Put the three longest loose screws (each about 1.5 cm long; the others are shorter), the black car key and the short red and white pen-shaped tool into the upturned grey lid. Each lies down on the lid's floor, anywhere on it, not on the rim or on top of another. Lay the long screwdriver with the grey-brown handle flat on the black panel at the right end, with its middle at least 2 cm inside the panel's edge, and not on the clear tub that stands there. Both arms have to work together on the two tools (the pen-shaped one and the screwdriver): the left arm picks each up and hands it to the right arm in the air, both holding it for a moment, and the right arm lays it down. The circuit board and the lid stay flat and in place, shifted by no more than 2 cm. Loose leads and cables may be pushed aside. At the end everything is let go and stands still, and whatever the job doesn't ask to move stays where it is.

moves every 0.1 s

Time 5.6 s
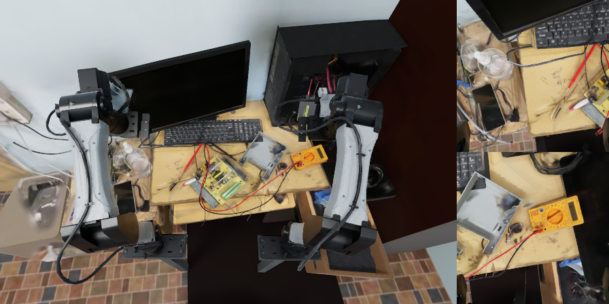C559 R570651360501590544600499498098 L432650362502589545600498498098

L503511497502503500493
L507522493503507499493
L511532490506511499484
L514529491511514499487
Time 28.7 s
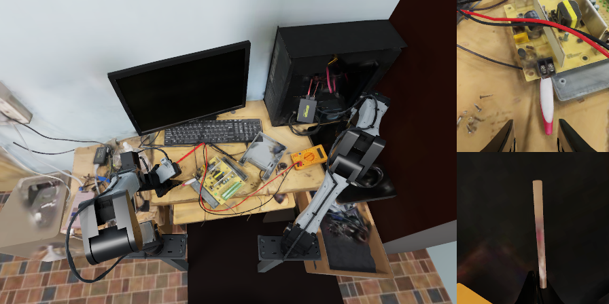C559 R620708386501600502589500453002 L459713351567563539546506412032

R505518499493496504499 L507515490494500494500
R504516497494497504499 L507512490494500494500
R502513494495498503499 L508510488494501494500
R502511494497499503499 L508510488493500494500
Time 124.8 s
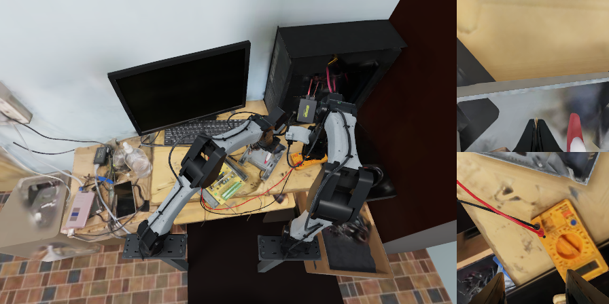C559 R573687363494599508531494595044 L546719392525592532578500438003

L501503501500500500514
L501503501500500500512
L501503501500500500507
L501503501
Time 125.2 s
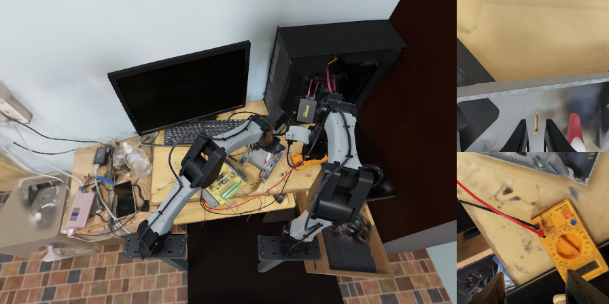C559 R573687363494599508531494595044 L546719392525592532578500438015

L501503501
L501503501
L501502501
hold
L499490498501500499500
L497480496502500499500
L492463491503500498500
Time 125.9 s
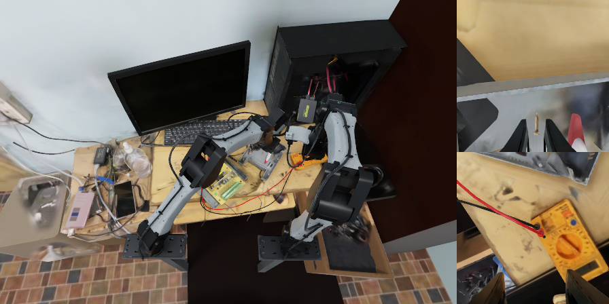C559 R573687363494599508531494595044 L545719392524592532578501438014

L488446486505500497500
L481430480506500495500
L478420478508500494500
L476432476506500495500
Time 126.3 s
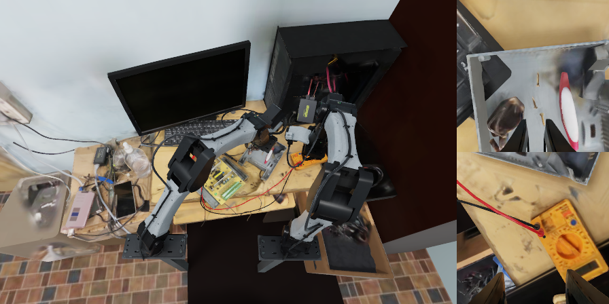C559 R573687363494599508531494595044 L539705386527590534578501438014

L477450478505500496500
L479470480
L482481482
L488482488
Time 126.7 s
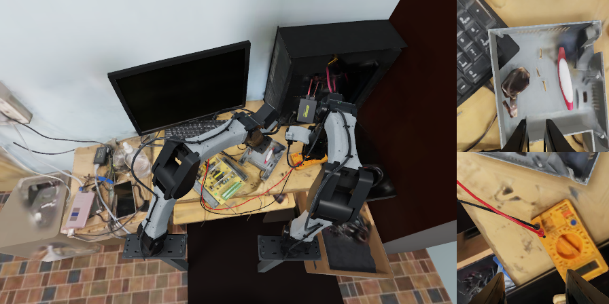C559 R573687363494599508531494595044 L533699380527590535578501438014

L490479490503500498500
L491476492503500497500
L491476492503500497500
L492477492503500497500
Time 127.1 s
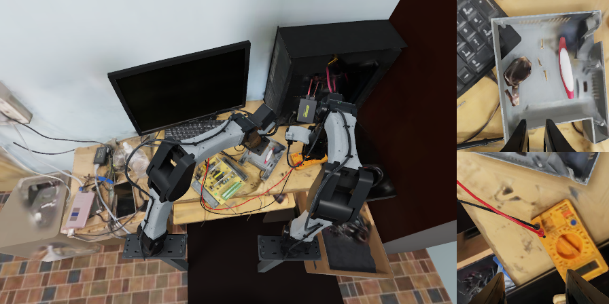C559 R573687363494599508531494595044 L531697378527590535578501438014

L491479492503500497500
L491481492503500497500
L493481493503500497500
L496481496503500497500
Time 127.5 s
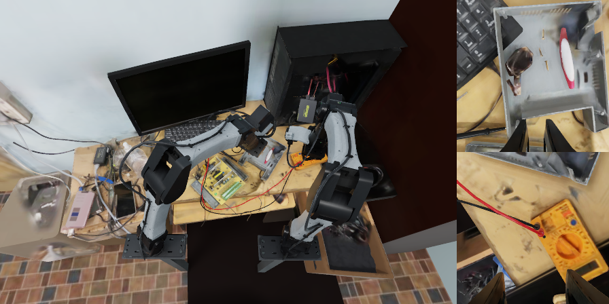C559 R573687363494599508531494595044 L528696376526590534578501438014

L498481498503500497500
L498482498503500497500
L498482498503500497500
L498482498503500497500
L498482498503500497500
L498482498503500497500
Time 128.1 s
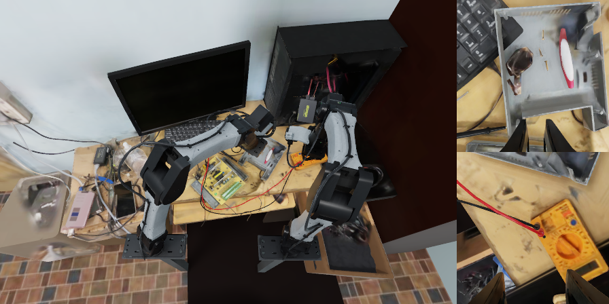C559 R573687363494599508531494595044 L528695376527590535578501438014

L498484499503500497500
L499490499
hold
L500504500
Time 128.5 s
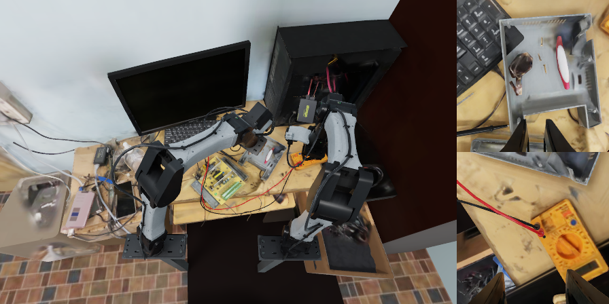C559 R573687363494599508531494595044 L528691375529588537578500438014

L500504500
L500504500
L500503501
L500503500
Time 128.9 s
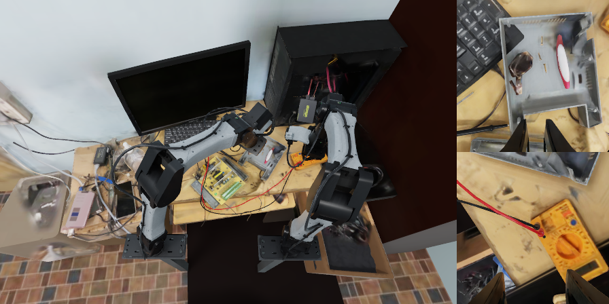C559 R573687363494599508531494595044 L528691375529588537578500438014

L500503501
L500503501
L500503501
L500503501
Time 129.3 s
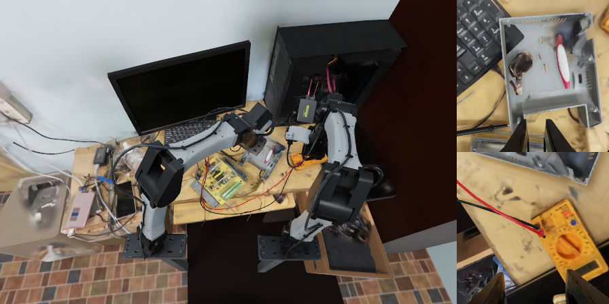C559 R573687363494599508531494595044 L528691375529588537578500438014

L500503501
L500503501
L500503500
L500502500
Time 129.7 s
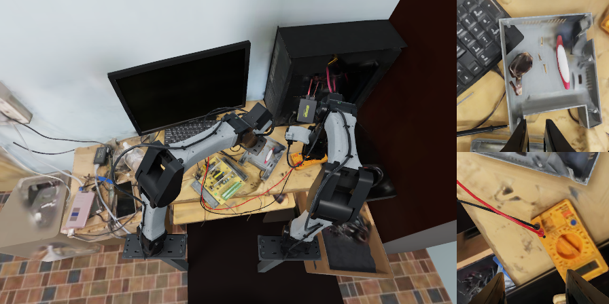C559 R573687363494599508531494595044 L528691375529588537578500438014

L500502500
L500502500
hold
L500502500
done
